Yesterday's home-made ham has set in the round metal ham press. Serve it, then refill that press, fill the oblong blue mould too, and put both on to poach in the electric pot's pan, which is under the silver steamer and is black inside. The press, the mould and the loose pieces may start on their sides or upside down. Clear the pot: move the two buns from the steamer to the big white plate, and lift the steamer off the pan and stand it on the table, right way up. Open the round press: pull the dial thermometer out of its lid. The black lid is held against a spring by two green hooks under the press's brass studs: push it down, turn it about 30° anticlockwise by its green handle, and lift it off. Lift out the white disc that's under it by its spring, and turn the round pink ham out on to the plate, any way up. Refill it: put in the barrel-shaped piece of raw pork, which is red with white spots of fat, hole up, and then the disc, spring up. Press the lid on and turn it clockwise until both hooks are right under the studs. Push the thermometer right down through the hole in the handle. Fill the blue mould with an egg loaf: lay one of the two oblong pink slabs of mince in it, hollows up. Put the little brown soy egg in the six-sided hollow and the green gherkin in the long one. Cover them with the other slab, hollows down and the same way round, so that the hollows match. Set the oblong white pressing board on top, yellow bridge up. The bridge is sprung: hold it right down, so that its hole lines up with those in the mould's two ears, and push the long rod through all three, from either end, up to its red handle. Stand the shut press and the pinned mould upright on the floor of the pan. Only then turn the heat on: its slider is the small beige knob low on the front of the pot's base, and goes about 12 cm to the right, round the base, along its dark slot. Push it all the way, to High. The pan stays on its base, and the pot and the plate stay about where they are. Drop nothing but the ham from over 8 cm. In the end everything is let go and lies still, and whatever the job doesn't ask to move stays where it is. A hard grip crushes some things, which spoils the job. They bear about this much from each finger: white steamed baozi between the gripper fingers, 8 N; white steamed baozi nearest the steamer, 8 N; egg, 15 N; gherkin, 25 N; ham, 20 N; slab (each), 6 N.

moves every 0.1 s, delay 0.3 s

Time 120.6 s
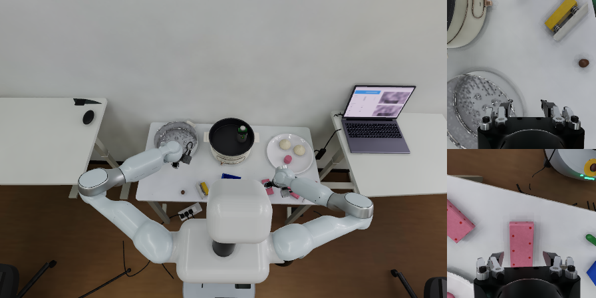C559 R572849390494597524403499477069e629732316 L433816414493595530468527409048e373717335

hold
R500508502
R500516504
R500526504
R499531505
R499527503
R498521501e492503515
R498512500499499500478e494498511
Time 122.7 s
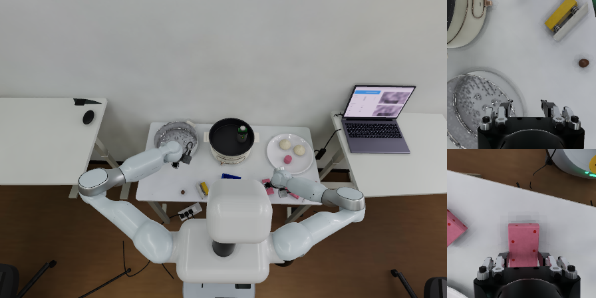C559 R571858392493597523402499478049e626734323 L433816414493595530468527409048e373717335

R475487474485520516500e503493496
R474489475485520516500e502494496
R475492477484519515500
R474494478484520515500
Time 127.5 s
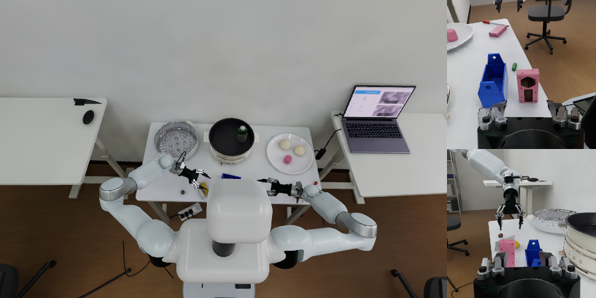C559 R546818380407525526526499596056e633742298 L478840387579557479472503404067e379748337

R506498504 L502502498
R502499502
R501499502
R501499502
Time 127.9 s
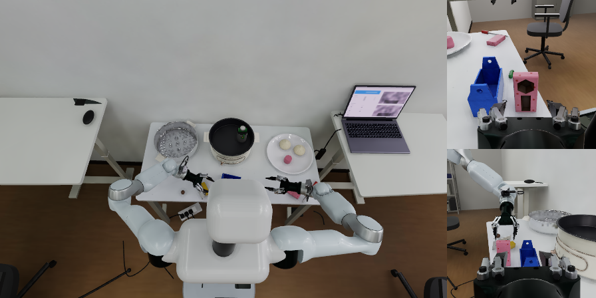C559 R555814381407526527528499596056e634738294 L483845385583551477473501404067e384755339

R501499502
R501499502
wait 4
L508504498
L515508497
L523513493
L526517492
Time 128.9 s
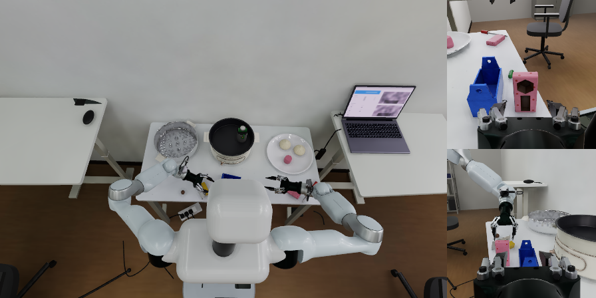C559 R555814381407526527528499596056e634738294 L484846385583551478473501404067e385756340

L521514493
L513510495
L505505500499500501480
L501502500499500500480
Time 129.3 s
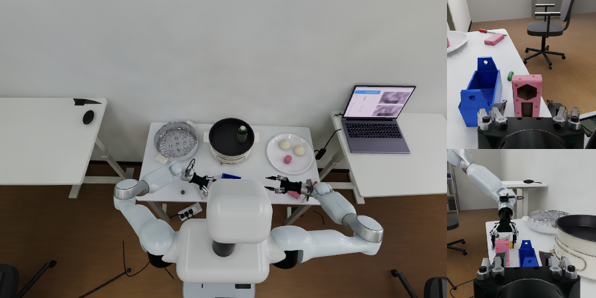C559 R555814381407526527528499596056e634738294 L494851382583551477472501404067e388759341

L499500501500500500486
L498500501
hold
hold
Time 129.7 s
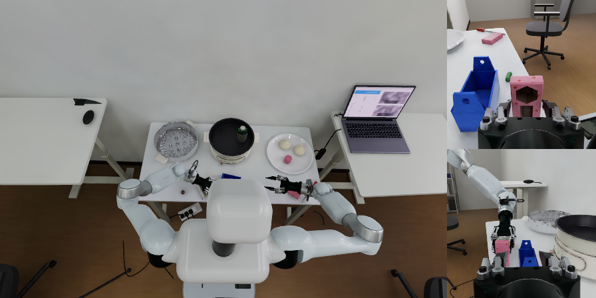C559 R555814381407526527528499596056e634738294 L496852382583551476472500404050e390761342

hold
hold
hold
hold
L500492500
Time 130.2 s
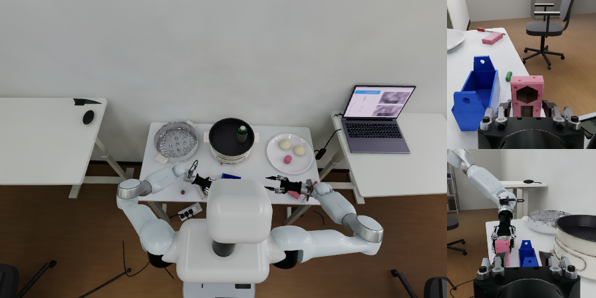C559 R555814381407526527528499596056e634738294 L495852382583551476472500404049e389760342

L500484500
L504470499496496500500
L508461497492492501500
L511468493488487502500
L513477490484483503500
L513485485481482504500
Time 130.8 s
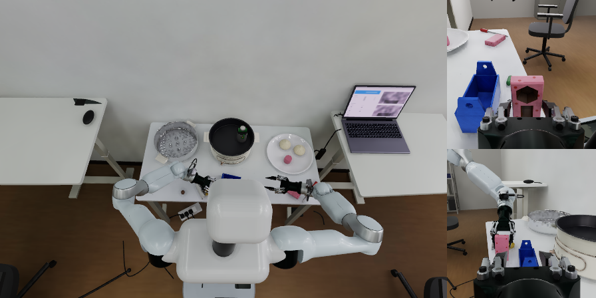C559 R555814381407526527528499596056e634738294 L495845381583552478477495403049e386757340

L513485486482482503500e486502481
L514486486482482503500e488505480
L514487486482482503500
L515488486482482503500
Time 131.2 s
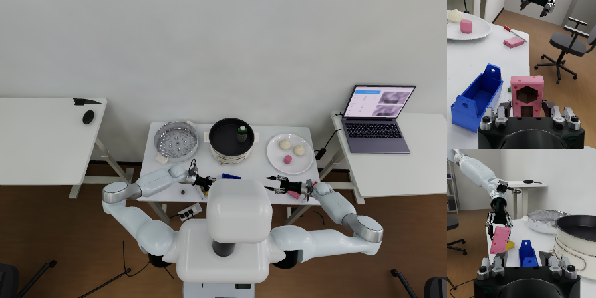C559 R555814381407526527528499596056e634738294 L499837378584554489508468406049e378753334

L514489485482482503500
L514492484482482503500
L515494485482482503500
L515495488482482504500
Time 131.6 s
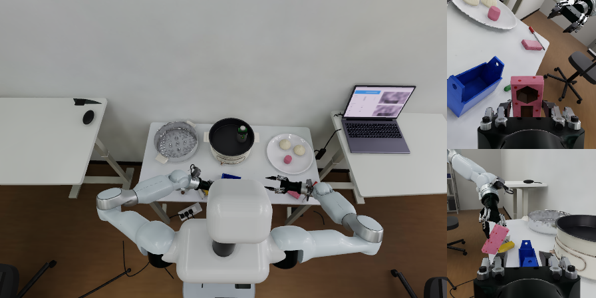C559 R555814381407526527528499596056e634738294 L503834375582557497533448421049e375754328

L514496493482482504500
L514495501482483503500e508502511
L512496509482482503500e510500516
L509497516483482504500
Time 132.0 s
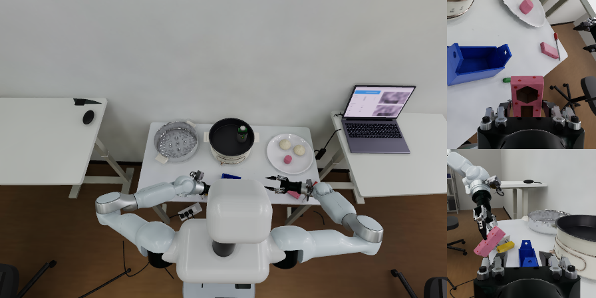C559 R555814381407526527528499596056e634738294 L507833370577564504559432456049e375757326

L509497516483482504500
L509497519483481504500
L509497519483481504500
L509498518482481504500
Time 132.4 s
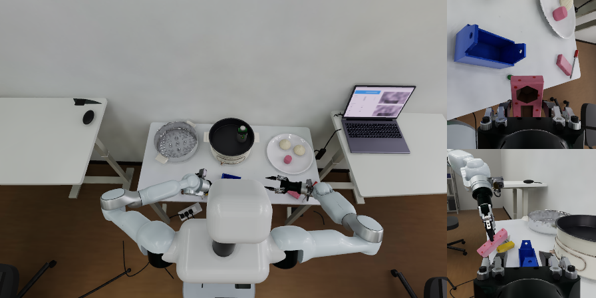C559 R555814381407526527528499596056e634738294 L511833375571570506571429494049e379759332

L508498518482481504500
L508498519483481504500e524523508
L508498520483481504500e527529505
L510498517481480503500
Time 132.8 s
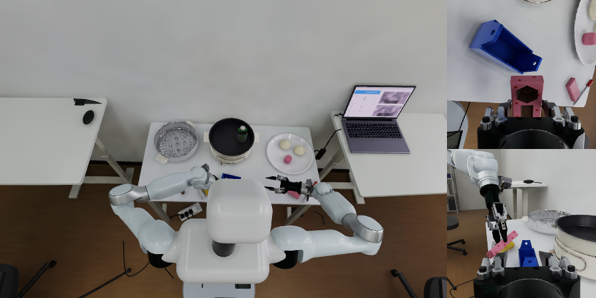C559 R555814381407526527528499596056e634738294 L514833381564577505572439533049e387763338

L509499518481480504500
L509499519482481504500e538532502
L510499517482480503500
L509500517481480503500
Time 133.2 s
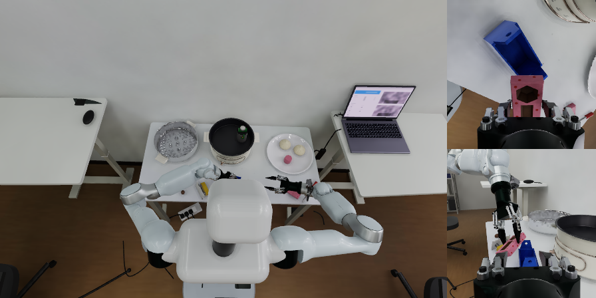C559 R555814381407526527528499596056e634738294 L516833387557582502563455563049e396770341

L508499518481480504500e538514508
L508499517483481503500
L508500514484483503500
L504504511489489502500e526509502
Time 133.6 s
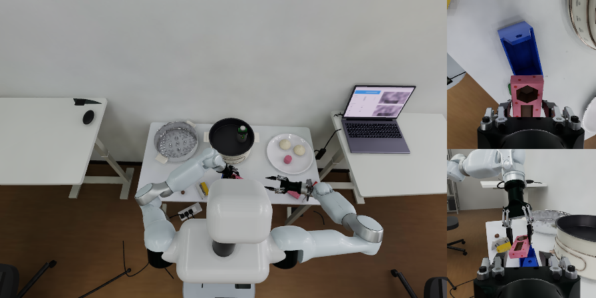C559 R555814381407526527528499596056e634738294 L519833394551586494544480588049e411778343

L504506507495494501500e521513496
L503506499497497499500
L502501499
L501498500
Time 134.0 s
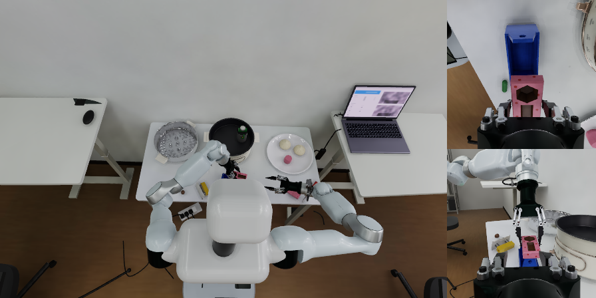C559 R555814381407526527528499596056e634738294 L521834400549587489526498597049e422781346

hold
L502499499
L502499499
L501499500
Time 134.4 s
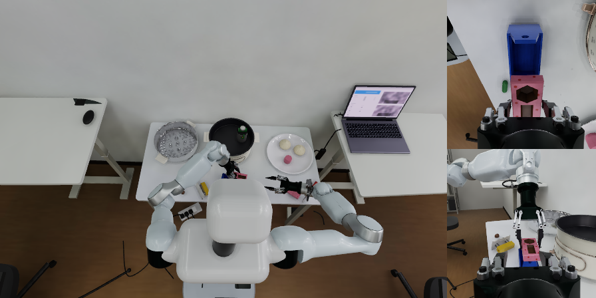C559 R555814381407526527528499596056e634738294 L522835400549586488524499597049e423783344

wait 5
L488501502
L475502504499501499500
L470503506
L473504506e491506489
L486504502e499509490
L496505500
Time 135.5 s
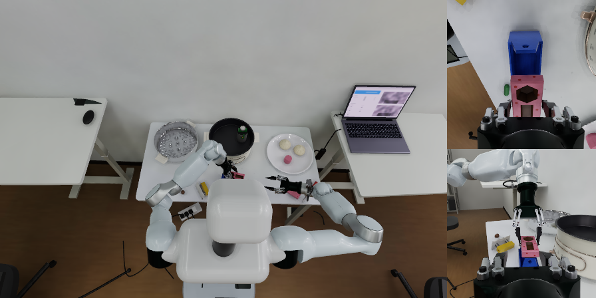C559 R555814381407526527528499596056e634738294 L514835401550586487525500597049e421783343

L501510499
L500517500
L499520499
L499521499
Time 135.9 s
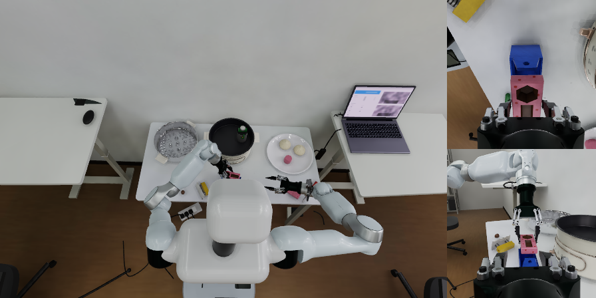C559 R555814381407526527528499596056e634738294 L511837402550585487525500597049e420785341

L499521500
L499521499
L499513499e505507494
L499505499e503505495
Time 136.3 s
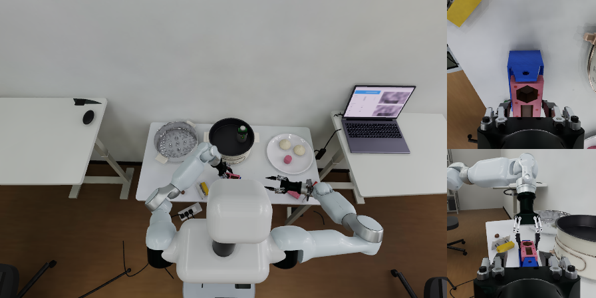C559 R555814381407526527528499596056e634738294 L511844402551585487525499597049e421787339

hold
hold
L500500500500500499508
L499499500500500499508
